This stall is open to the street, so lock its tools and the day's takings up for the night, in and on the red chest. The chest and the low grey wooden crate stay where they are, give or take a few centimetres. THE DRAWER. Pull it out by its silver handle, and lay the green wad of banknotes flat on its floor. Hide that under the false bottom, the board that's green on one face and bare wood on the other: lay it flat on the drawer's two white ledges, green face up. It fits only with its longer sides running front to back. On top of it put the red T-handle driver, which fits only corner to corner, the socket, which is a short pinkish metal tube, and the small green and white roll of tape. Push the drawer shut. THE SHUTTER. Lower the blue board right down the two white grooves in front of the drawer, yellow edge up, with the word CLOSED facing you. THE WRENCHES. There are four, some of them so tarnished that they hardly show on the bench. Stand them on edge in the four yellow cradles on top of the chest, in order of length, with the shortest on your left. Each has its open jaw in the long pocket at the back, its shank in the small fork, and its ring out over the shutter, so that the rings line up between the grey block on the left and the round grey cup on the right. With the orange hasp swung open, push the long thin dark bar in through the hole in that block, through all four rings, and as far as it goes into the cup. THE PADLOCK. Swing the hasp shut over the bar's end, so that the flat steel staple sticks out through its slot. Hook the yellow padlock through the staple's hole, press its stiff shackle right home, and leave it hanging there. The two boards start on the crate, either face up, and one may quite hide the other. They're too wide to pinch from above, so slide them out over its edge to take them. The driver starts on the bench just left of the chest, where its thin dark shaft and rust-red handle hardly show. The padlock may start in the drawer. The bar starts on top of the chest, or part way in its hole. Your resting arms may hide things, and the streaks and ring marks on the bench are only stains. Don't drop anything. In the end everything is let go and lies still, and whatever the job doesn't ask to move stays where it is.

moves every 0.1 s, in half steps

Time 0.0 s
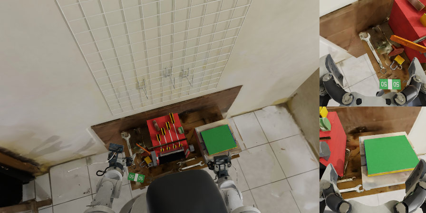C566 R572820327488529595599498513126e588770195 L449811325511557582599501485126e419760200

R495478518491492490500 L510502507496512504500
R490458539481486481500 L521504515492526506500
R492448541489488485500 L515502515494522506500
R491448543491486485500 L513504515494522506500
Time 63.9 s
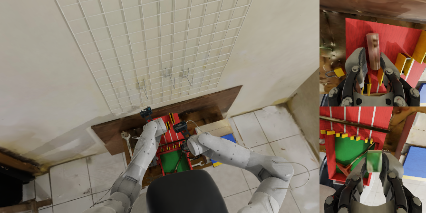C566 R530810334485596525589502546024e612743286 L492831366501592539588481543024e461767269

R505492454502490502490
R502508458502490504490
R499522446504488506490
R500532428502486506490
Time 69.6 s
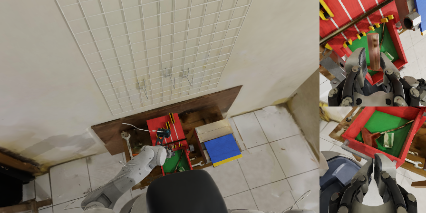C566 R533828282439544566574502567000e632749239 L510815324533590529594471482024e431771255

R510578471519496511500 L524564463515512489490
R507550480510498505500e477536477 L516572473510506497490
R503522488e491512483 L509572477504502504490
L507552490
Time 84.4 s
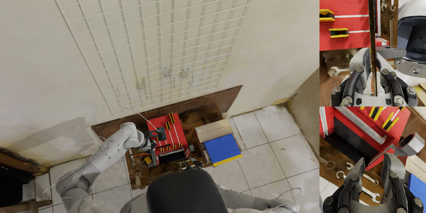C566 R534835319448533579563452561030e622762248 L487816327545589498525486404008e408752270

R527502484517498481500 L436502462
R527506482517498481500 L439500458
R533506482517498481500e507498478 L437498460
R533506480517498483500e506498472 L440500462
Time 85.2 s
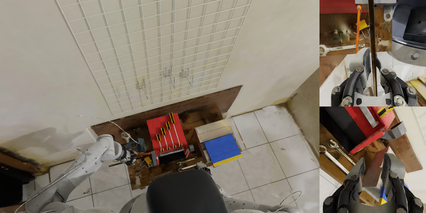C566 R547835311453521585545423544030e625760242 L462815312545589498525486404008e389740253

R566508472525496476500e508494461 L464526474
R547510481515498485500e504498460 L483520483
R551512485513500485500 L496526492
R559506486523496483500 L504536498
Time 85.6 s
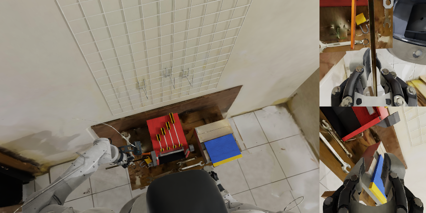C566 R557836307452514587534412533030e626759236 L459820310544590499525486404008e388739251

R555510487517496485500 L508534496
R560516490517498483500 L514524495
R564512494521498483500e476520429 L518516501
R572518496517502483500 L518512501
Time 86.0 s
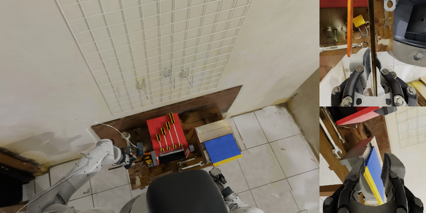C566 R568838305450508586523405521030e623761227 L462824310545589498525486404008e390742251

R574522506517502483500 L508508502
R569522514519500483500 L502506500e498492508
R571522516517502483500 L500504500e496490508
R549514511511504487500 L498502498
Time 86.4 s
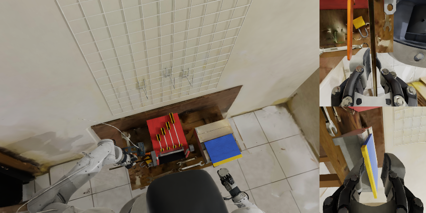C566 R580842306449503586512401510030e615767220 L462824310545589498524486404008e390742253

R539512516509506489500e463528490
R529514516510502491500e458530497
R535514518508504492500
R531510520506504494500
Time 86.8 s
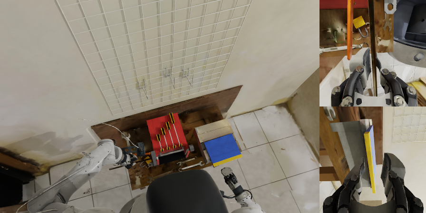C566 R585844308450501586506400504030e608772220 L462825310544590498524486404008e390742253

R523508515506502494500
R517506513506502496500e468520508
R519504513506504496500
R519504513504504496500
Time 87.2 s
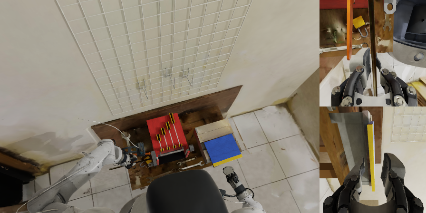C566 R588846310450500586502400501030e604776222 L462825310544590498525486404008e390742253

R517504513504502496500
R513504511 Le496490506
R511502509 Le496490506
R504500506e486508503
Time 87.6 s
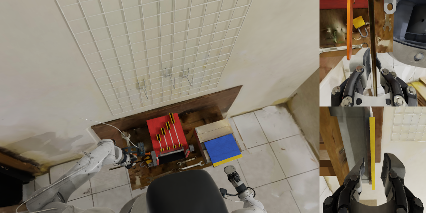C566 R590846311450500586500400500030e601777224 L462825310545590498525486404008e390741253

Re488506501
R504498504
hold
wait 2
L502504502
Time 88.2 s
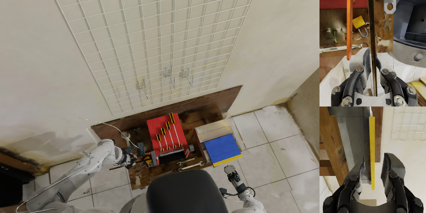C566 R590846311450499587500400499030e600778224 L462825310544590498525486404008e390741254

L504506502502500500494
L510504503
L516502501
L516500501
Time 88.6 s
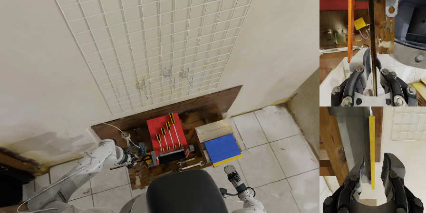C566 R590846312450499587501400499030e600778224 L464825310544590499525486404008e390741254

L514500503
L516500503
L500500500
L500500500500500500493
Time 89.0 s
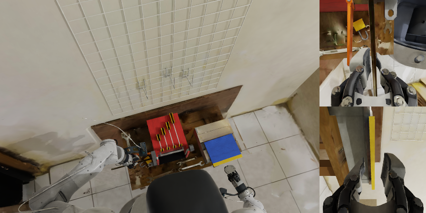C566 R590846312450499587501400499030e600778224 L464826310544590498525486404008e391742254

hold
hold
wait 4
L500498500
L500496498
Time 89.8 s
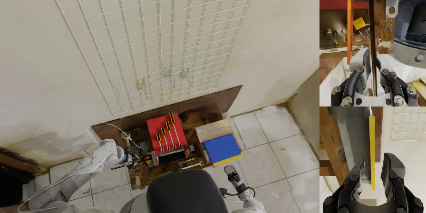C566 R590846312450499587501400499030e600778224 L464826310544590498525486404008e391742254

L498496498
L496496498500500498494
L500498500
L504498502
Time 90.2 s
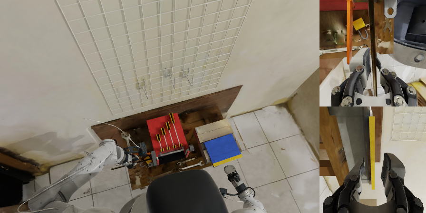C566 R590846312450499587501400499030e600778224 L464825310544590498525486404008e391742254

L510498503
L514498505
L500500500
L500500500
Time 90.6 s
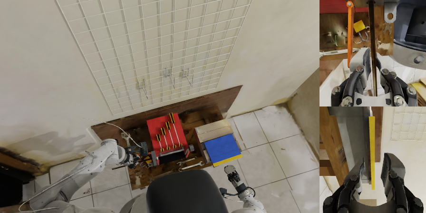C566 R590846312450499587501400499030e600778224 L466825310545590498525486404008e391743255

hold
hold
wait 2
L502500502
L506502502
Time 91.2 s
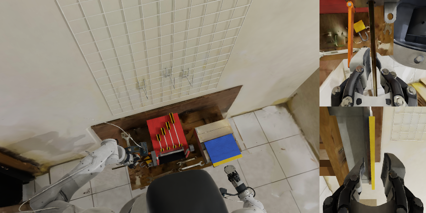C566 R590846312450499587501400499030e600778224 L466825311544590498525486404008e392743255

L510502503
L510500503
L508500504
L508502504
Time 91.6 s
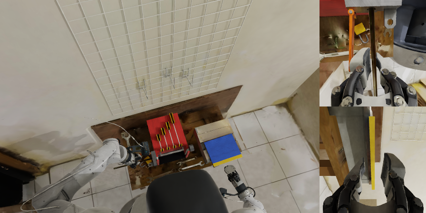C566 R590846312450499587501400499030e600778224 L468825311545590498524486404008e393744256

L510502503
L510500503
L506500502
hold
